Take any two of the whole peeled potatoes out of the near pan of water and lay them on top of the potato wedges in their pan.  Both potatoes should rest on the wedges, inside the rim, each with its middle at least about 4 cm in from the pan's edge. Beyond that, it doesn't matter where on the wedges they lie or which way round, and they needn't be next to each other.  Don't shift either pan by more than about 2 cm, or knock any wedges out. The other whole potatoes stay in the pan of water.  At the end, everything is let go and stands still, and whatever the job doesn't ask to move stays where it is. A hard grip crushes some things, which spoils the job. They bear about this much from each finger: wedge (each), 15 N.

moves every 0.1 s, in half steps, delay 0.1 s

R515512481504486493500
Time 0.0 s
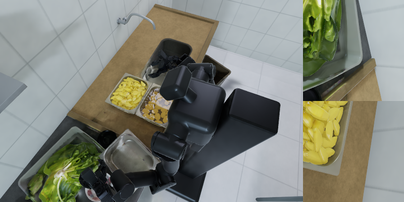C560 R493763469419557515518501598103e600752407 L411762296445557561574500567103e519757284

R530524460508472486500
R541532454509466479493
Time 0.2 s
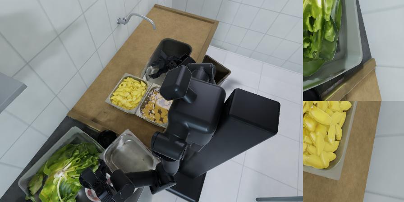C560 R495764465421560508508497600103e604749409 L411762296445557561574500567103e519757284

R543534452509466479493e574448541
R540530452511464480489e569444541
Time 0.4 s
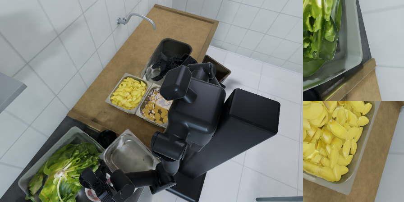C560 R499767460424565501496494600099e611745412 L411762296445557561574500567103e519757284

R544534454509464479492
R543532452509466479490
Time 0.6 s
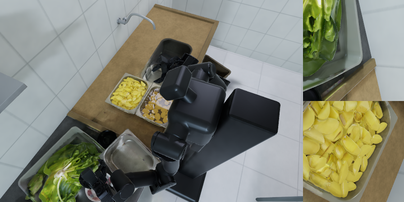C560 R503770455429570494482491598093e617740416 L411762296445557561574500567103e519757284

R543534455511466480493
R540532450510464481490
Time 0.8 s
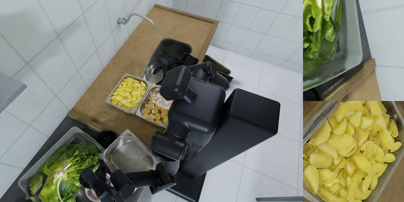C560 R507773451435575489470489595088e621735420 L411762296445557561574500567103e519757284

R543532450508464480493
R544534448508470483488
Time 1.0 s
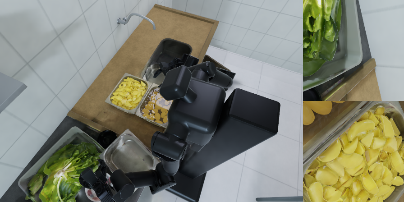C560 R511776446442580483458488590082e624730423 L411762296445557561574500567103e519757284

R541532448508476486491
R540530450504480487494
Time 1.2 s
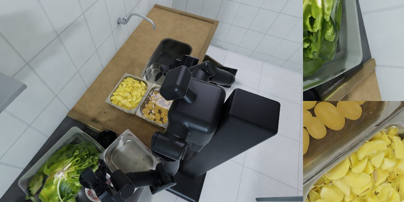C560 R515779441448583481450487586076e627726424 L411762296445557561574500567103e519757284

R529522461503484491500
R522516474504478487500
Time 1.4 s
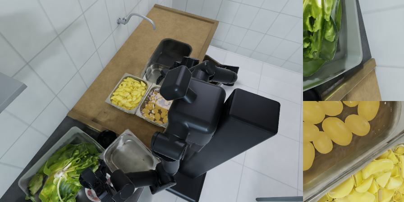C560 R518782437451585479445488582074e629723426 L411762296445557561574500567103e519757284

R518512478508468483500
R514510486512464481500
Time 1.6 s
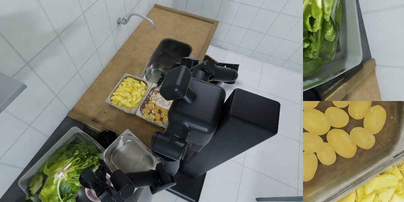C560 R520783435459588477435490575074e628721431 L411762296445557561574500567103e519757284

R514510486510466481500
R507506490505480489500
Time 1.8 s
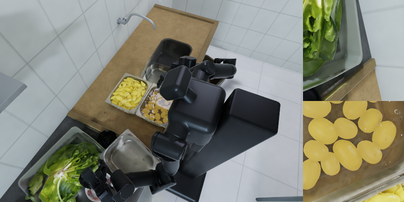C560 R521784433468591475426492567074e625718438 L411762296445557561574500567103e519757284

R506506494505482491500
R508506491505478489500
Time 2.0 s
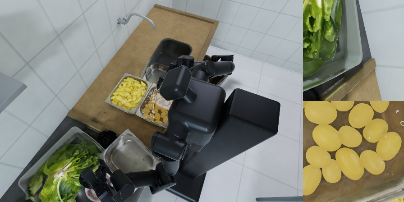C560 R522784432472593475422493562074e623716444 L411762296445557561574500567103e519757284

R507506493508478489500
R503504497506488494500e482498522
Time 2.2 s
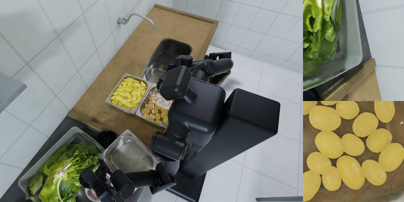C560 R523785432478594475417495556074e621715448 L411762296445557561574500567103e519757284

R504502493503488494500e483500517
R505504491503484491500
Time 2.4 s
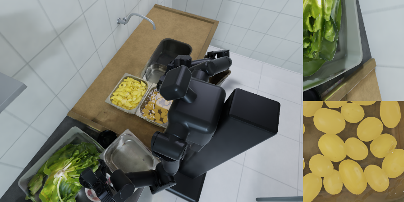C560 R523785431481595475415497553074e618714451 L411762296445557561574500567103e519757284

R506506494507480490500
R504506496505482491500
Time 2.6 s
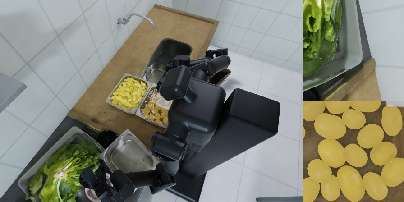C560 R524786430486596476412499547074e616713454 L411762296445557561574500567103e519757284

R503502497503490494500
hold
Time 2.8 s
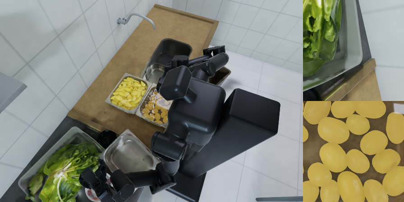C560 R524786430489597476410500543074e614712456 L411762296445557561574500567103e519757284

hold
hold
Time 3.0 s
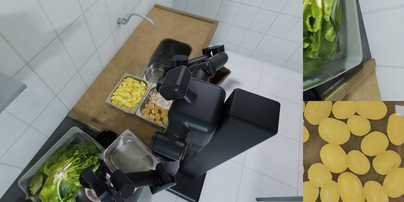C560 R524786430489597477410500543074e613712457 L411762296445557561574500567103e519757284

hold
R491508489501492501500
R481516476503484500500
